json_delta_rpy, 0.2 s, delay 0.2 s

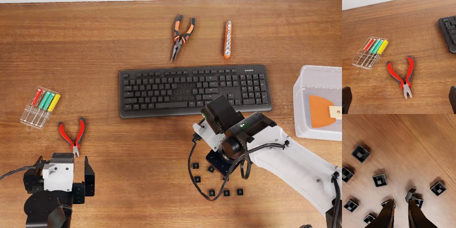R 229 -109 62, 6 4 -100, 70 -71 2, 15. L 214 263 134, 90 9 -43, 1 -98 -18, 94. Camera 27 35 897, 36 -2 -93, -3 -100 1

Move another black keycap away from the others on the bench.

{"right": {"position": {"x": 0.5, "y": -3.0, "z": -3.0}, "rotation": {"roll": -0.2, "pitch": 0.6, "yaw": -2.2}}}
